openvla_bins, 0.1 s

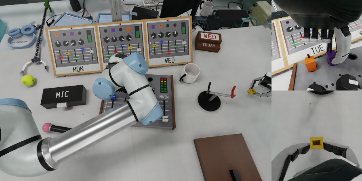R 641 5 806, -49 49 72, -22 -87 44, 25, tips 26 108 204, 29 146 205, 11 102 144, -14 105 142, -31 108 141. L -48 -83 847, 0 46 89, 7 -89 46, 25, tips -29 99 211, -31 139 211, -14 98 148, 10 103 143, 26 109 141. Camera 779, 0 -46 -89

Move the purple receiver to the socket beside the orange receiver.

128 128 128 128 128 128 32 128 128 128 128 128 128 128 128 128 128 128 128 128 128 128 128 128 128 128 128 128 143 128 128 128 128 131 129 128 128 128 128 128 128 128 128 128
